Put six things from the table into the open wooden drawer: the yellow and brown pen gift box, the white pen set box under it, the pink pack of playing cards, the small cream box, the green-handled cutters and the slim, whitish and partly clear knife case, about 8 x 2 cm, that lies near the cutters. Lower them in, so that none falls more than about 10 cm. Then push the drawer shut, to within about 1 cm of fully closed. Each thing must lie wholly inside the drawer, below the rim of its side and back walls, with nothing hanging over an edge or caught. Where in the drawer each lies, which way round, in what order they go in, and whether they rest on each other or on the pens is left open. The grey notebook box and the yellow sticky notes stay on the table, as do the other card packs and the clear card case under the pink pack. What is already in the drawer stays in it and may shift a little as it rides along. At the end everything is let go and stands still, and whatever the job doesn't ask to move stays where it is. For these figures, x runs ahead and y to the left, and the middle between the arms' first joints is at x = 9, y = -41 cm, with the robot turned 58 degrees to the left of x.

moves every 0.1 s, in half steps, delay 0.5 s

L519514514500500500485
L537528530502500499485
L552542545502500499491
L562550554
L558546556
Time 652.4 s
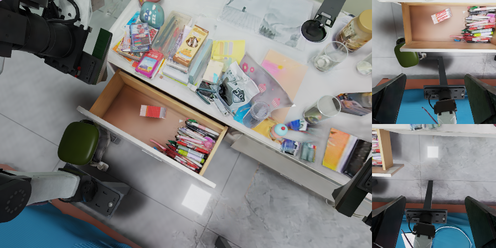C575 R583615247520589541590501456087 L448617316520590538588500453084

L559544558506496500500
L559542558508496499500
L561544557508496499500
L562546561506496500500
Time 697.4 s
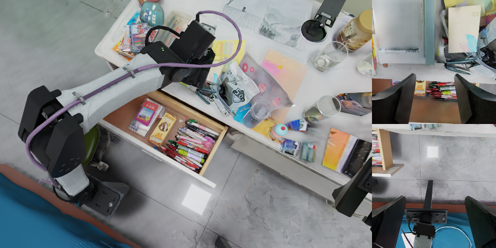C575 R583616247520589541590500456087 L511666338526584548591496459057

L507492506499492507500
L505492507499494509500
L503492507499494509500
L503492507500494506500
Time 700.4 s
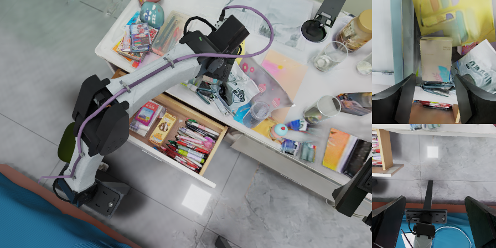C575 R583616247520589541590500456087 L521673341518586547593500463057

L498516505
L495516504
L495516504
L497512503
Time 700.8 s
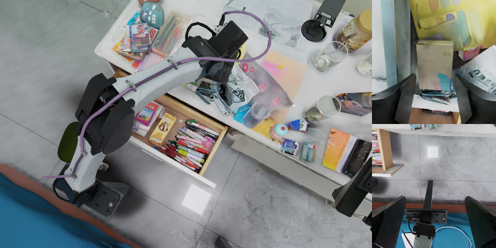C575 R583616247520589541590500456087 L522675342519586548593499463057

L499506503501500497477
L500502504501500497477
L499500503499500498485
L498498501499500498490
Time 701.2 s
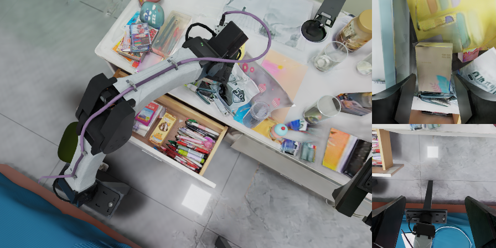C575 R583616247520589541590500456087 L522677342520586548593499463057

L497500499497500499490
L497500499497500499490
L499476498
L499452498
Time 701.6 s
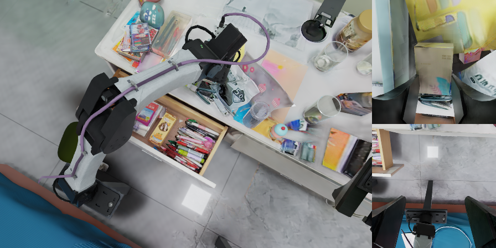C575 R583616247520589541590500456087 L523678343520585549593499463044

L496418486500504500490
L495390478500508500490
L487404449500516500490
L483412423501526497490
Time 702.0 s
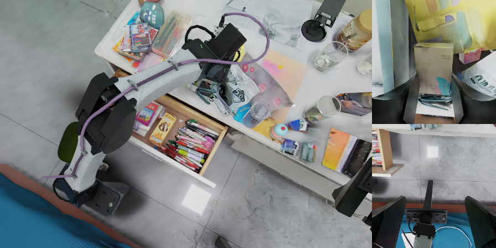C575 R583616247520589541590500456087 L523678343521585548593499463044

L478422407502530495490
L489434401504534494490
L505444403506538489490
L509452407506538489490
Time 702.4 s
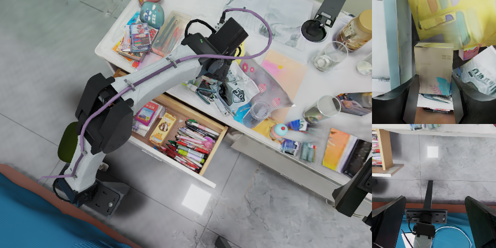C575 R583616247520589541590500456087 L521672342519586546592500461044

L506454411507538486490
L507450413509538485490
L505450413509536485490
L508458412507536486490
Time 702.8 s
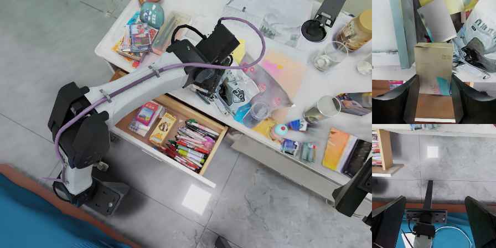C575 R583616247520589541590500456087 L514668328523588541586502449044

L507468414506536484490
L505476420505534487490
L510474441505526487490
L516474456505522487490
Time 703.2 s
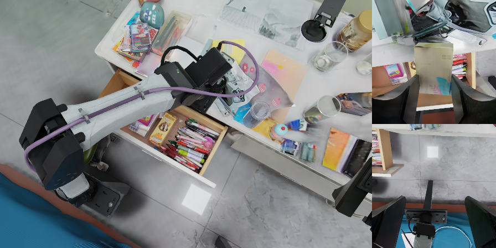C575 R583616247520589541590500456087 L510668312530588536575501434044

L517478463506518484490
L514484461505516487490
L515482463505516487490
L521474472505514485490
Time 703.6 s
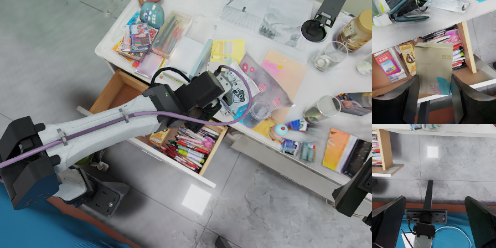C575 R583616247520589541590500456087 L508670301535588531565501424044

L520472476505512485490
L519472477505512485490
L518472475505512487490
L517474473503512488490
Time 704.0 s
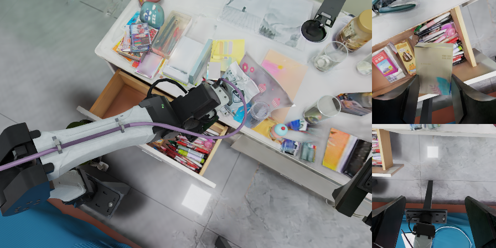C575 R583616247520589541590500456087 L507673296537588529560501420044

L519472477503510488490
L518468481503508488490
L518466486503506488490
L519464488505506487490
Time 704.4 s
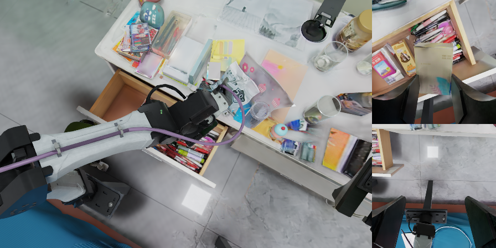C575 R583616247520589541590500456087 L506674294538588528558500419044

L519464488503506488490
L519466488503506488490
L516470491504504490490
L511480495501502493490
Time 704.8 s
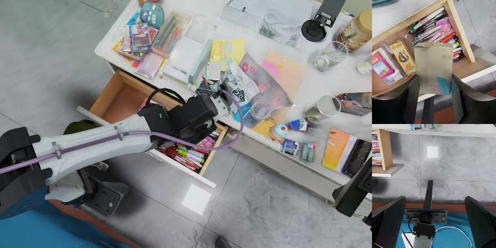C575 R583616247520589541590500456087 L506675293539588527557500418044

L506490500
L504496500
L503498501
L503498503
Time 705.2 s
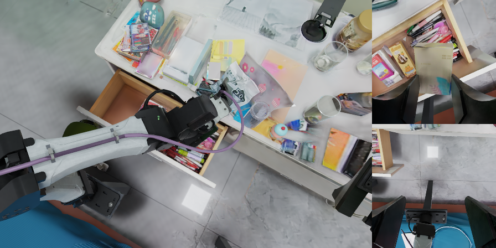C575 R583616247520589541590500456087 L508672292543586527555499416044

L503498503
L503498503
L503498503
L503498503
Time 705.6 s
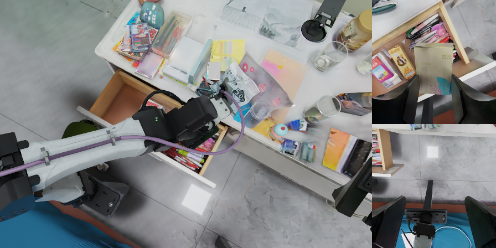C575 R583616247520589541590500456087 L508671291544585527554498416044

L503498503
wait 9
L498532501
L497562499
L497590499
L491610495
L494590496
L500582500
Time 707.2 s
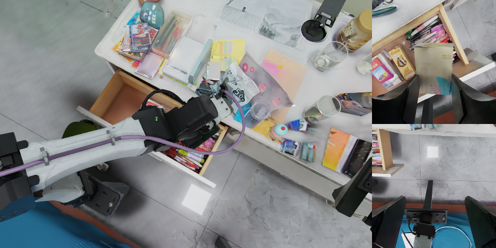C575 R583616247520589541590500456087 L509670291545585527554498416044

L503582503502500495490
L500578500
L495586498
L497586499
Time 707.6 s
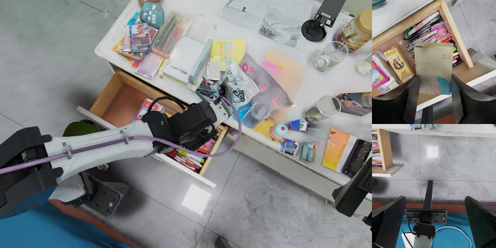C575 R583616247520589541590500456087 L508684291543587526554499416044

L497576499
L494582496
L495584498
L495576498
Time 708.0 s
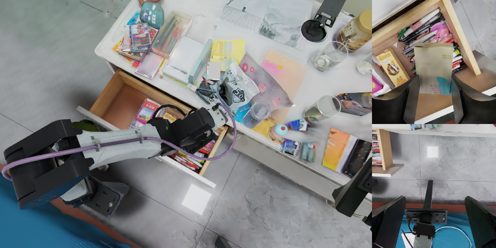C575 R583616247520589541590500456087 L509697291544586527554498416044

L490582496
L491582495
L492562497
L487552495
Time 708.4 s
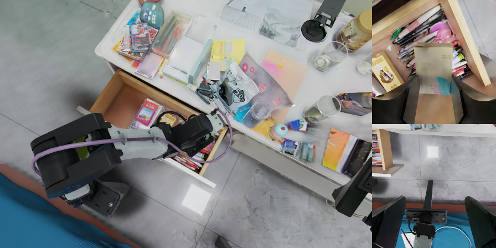C575 R583616247520589541590500456087 L509709292544586527554498416044

L490540496
L489532494
L483526490
L484514492501500502520
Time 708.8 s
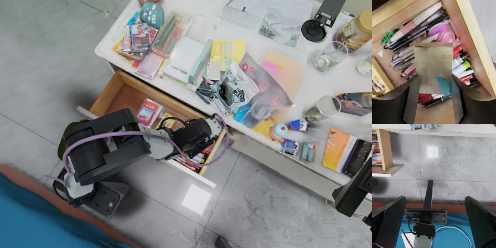C575 R583616247520589541590500456087 L509720292544586527554498416044

L482512493499500503520
L479514491500500504515
L482512493
L487510495
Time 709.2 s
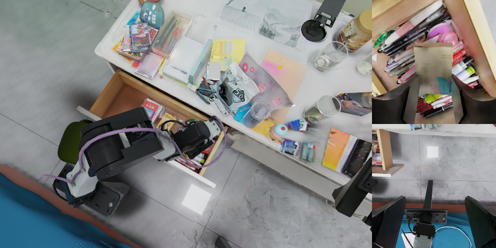C575 R583616247520589541590500456087 L510723292545585527554498416044

L493506499
L498474501
L498444501
L498402501
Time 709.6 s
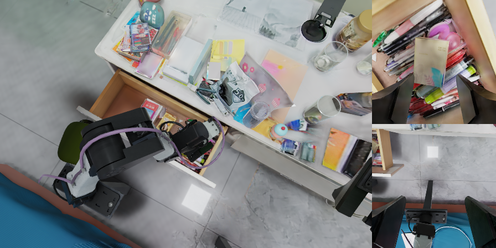C575 R583616247520589541590500456087 L509724291546585528554498416063

L503364501
L500348500
L492352497
L488358503497506512475
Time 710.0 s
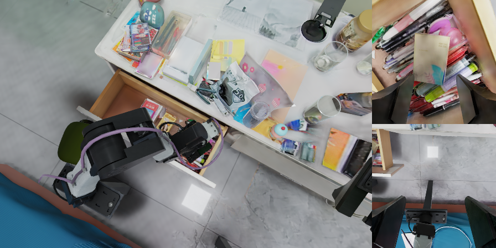C575 R583616247520589541590500456087 L508724291544586527554498416063

L485358511499514518475
L479380522502526525484
L471402530503534533500
L465430534505540537500
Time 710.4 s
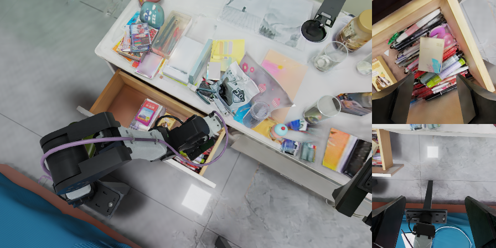C575 R583616247520589541590500456087 L510703292548583529554498416063

L465448534506544539500
L465468534508548540500
L467484536508548540500
L468488537512548538500
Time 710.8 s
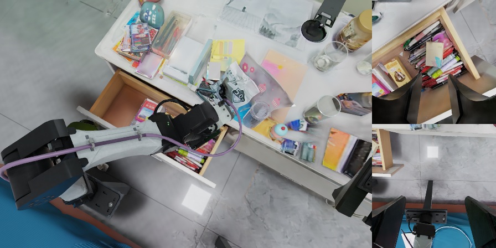C575 R583616247520589541590500456087 L513684297546585527547503412038

L474486541515548535500
L476484547518548532500
L479486552520546531500
L477488559523544529500
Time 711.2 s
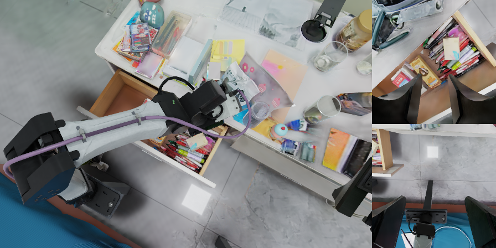C575 R583616247520589541590500456087 L511677304538589525528515405038

L479488563527544528500
L478486561528542525500
L483484557527536523500
L488482555525532518500
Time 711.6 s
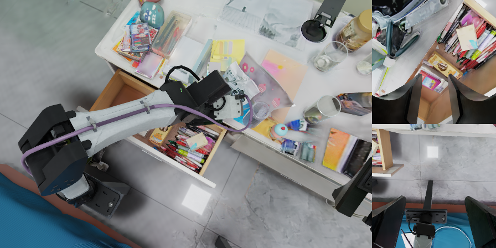C575 R583616247520589541590500456087 L510677310532592523503523403038

L494482544521522513500
L497480540518518507500
L498478538518514506500
L498480538518514506500
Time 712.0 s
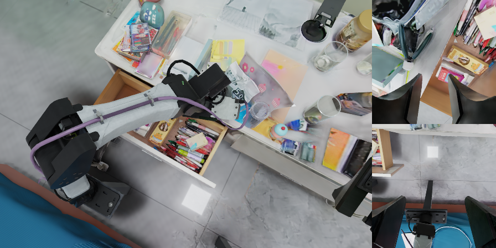C575 R583616247520589541590500456087 L507678318527592528479533408038

L497484538516512506500
L494486537516512506500
L493488535516512506500
L493488529513508505500
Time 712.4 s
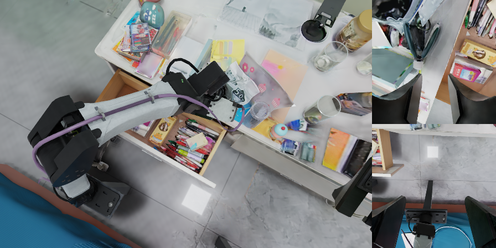C575 R583616247520589541590500456087 L507678322527591531469538413038

L491490521509504505500
L489492515507502506500
L488494512505500507500
L489494511504500505500
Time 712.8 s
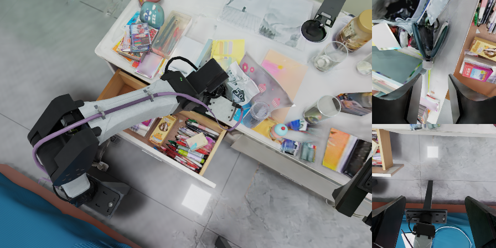C575 R583616247520589541590500456087 L507677325528590533464542417038

L489494511504498505500
L490494508
L492496508
L497496503
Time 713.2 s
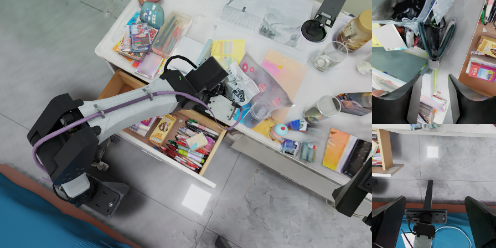C575 R583616247520589541590500456087 L508676326528589535462544419038

L498496501
hold
hold
L503514503493498503500
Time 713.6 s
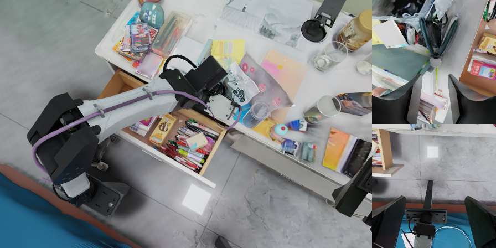C575 R583616247520589541590500456087 L507676328527589537461545419038

L508530508487496505500
L510544509487496505500
L509552505489498505500
L506546500490498502500
L512536502493500499500
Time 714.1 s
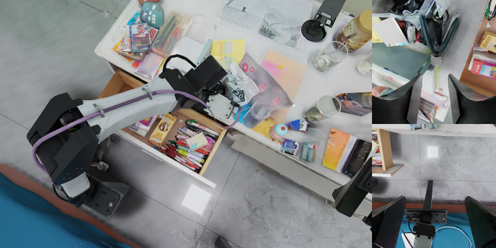C575 R583616247520589541590500456087 L507676328526589537461544419038

L515520505496500495500
L515510505499500492500
L517504504501500491500
L516502502499498492500
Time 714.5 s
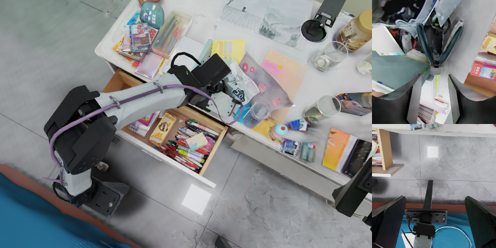C575 R583616247520589541590500456087 L507684330520592533460538417038

L513502501499500492500
L513502499499500492500
L513502499499500492500
L513502499499500492500
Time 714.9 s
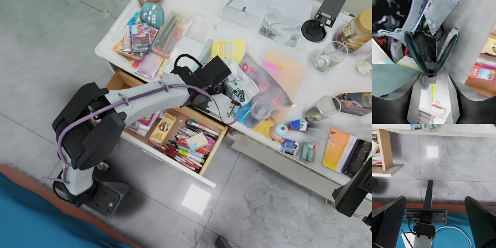C575 R583616247520589541590500456087 L507686331519593532460538416038

L510502498498500494468
L507504497496500495468
L503504497497500497482
L503504497497498497486
L503504497497498499486
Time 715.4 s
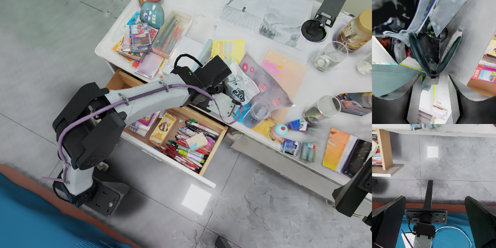C575 R583616247520589541590500456087 L508686331521592533460539417032

L503504497497500499486
L499492492
L495480489
L490460482
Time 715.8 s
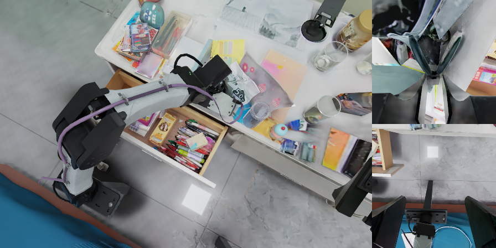C575 R583616247520589541590500456087 L509686331522592533461539417021

L485442474
L479412465
L473386461
L478396473
L482422484
L489450489
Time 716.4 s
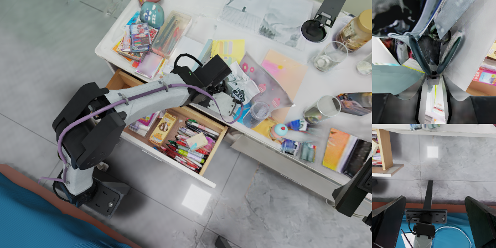C575 R583616247520589541590500456087 L508685330522593531461537416021

L492464490
L493464494
L496462495
L498462496506500500490
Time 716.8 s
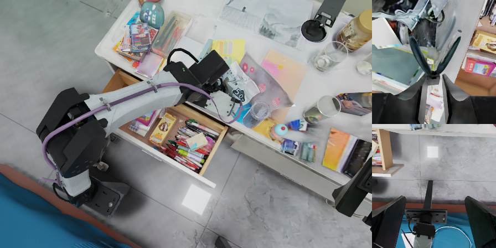C575 R583616247520589541590500456087 L505676327523593530462537415021

L502466499507500497490
L502478499506500498490
L498494501
L496504502
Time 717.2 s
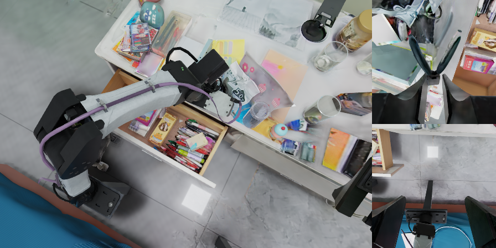C575 R583616247520589541590500456087 L504676326521593529462535414021

L497506503
L499506503
L499506503
L500506500
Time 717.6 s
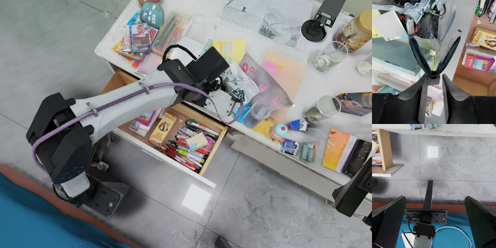C575 R583616247520589541590500456087 L505671326524592531462538416021

L500506500
L500506500
L500506500
L500506500
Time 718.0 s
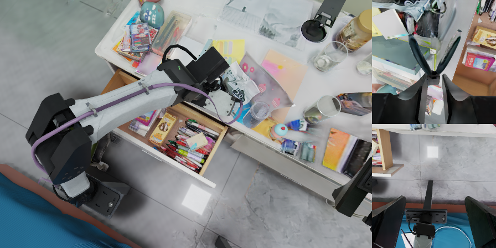C575 R583616247520589541590500456087 L505671326523592532462538416021

L500506500
L500506500
L500506500
L500506500
L500506500
L500506500
R483512516499492498495 L476506506
R466522532499486498495 L450506510
R452532546498480496491 L424504515500498500490
R452528551501480493494 L409490521501496497490
R462520549505484491500 L418470526505498491490
R461520551507484491492 L427468527506500489490
R458524555507482491492 L426476520504504490490
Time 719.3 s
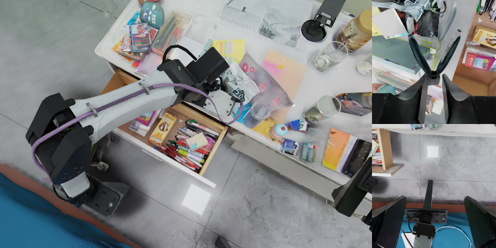C575 R579619250516590540592501461081 L501674325520593530462536415021

R451528560507480491495 L421484518503504492490
R450528562507478491492 L418486517503504492490
R452530566507478491492 L421484518505506491490
R451536569505478491495 L423482519505506491490
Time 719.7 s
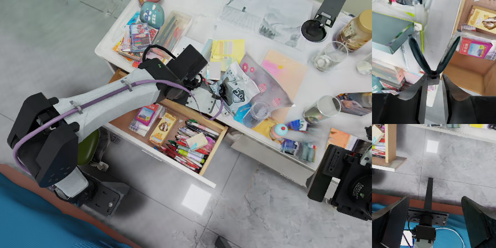C575 R572624256512591539596499472074 L488673329517593532466536413021

R469532554504488494500 L452482514505508491490
R469536554502488495492 L452484514502508490490
R464536559501486493492 L446488512502508490490
R450542567501478493495 L427488511502504490490
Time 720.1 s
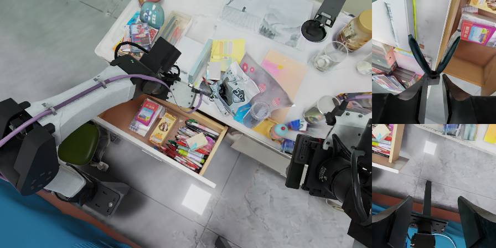C575 R560629265509590542599496489061 L471673332515593532469535412021

R462538553502484495500 L445486508503504492490
R466538553502484495492 L449490508505508491490
R463538557503482492492 L446496510503508492490
R451544569503476492495 L430500510503506492490
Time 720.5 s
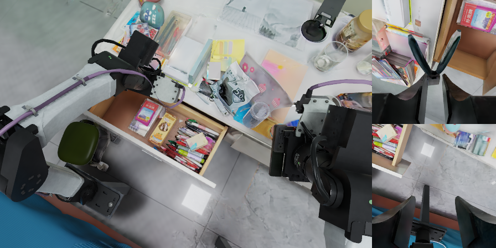C575 R555633271507590543600494497053 L463673334516593532470536412021

R462536555503480492500 L447494509506506493490
R468536557504480494493 L460510508506508493490
R467536562506478493493 L464524508505510491490
R457546572505472491500 L455540510505508491490
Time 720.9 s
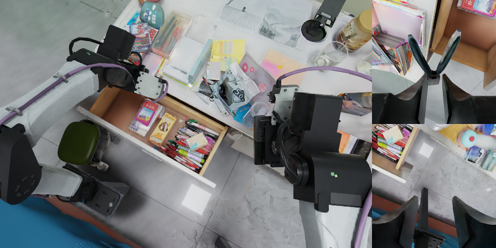C575 R548638278504590543600493506046 L452673336516593532472536411021

R465534560506478493500 L463532511505506491490
R469530565508478494495 L482548510505508491490
R472526573511476495495 L498568510503510492490
R465536586511472495500 L498588505503508492490
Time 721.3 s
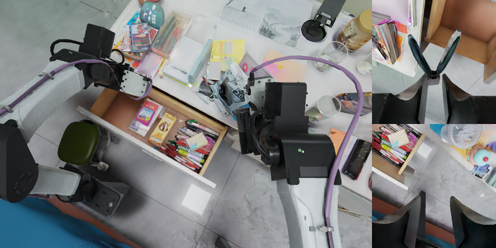C575 R541644285501591542598491517039 L442676337515593532473535410021

R468530568507476497500 L496566506503506492490
R473532564508478499500 L500560511508506492490
R475528565508476499500 L505560517510506492490
R471536575511474500500 L505582511508506492490
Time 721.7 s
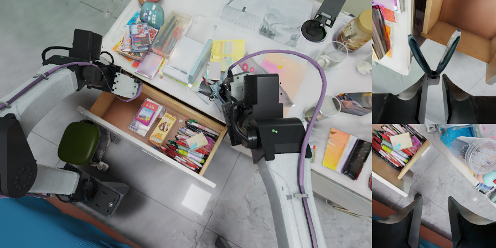C575 R536652292499591541596489527034 L436682338515593533473537411021

R470542573509474501500 L504592505503504492490
R472544566507474501500 L505590507505504491490
R473536565508474503500 L505584513510504492490
R476528562508478503500 L506584515510504492490
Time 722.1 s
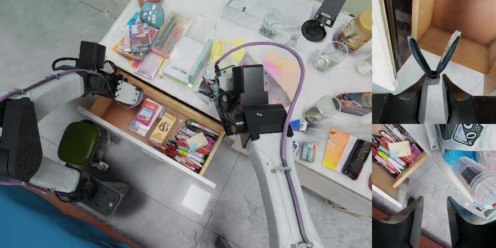C575 R533658300498591541592486536034 L435694338515593533473536411021

R480526556508480503495 L505584513510504492490
R484528550506482504495 L505582513510504492490
R486526545506482504500 L505582511510504492490
R487524542506484504500 L504582509508504492490
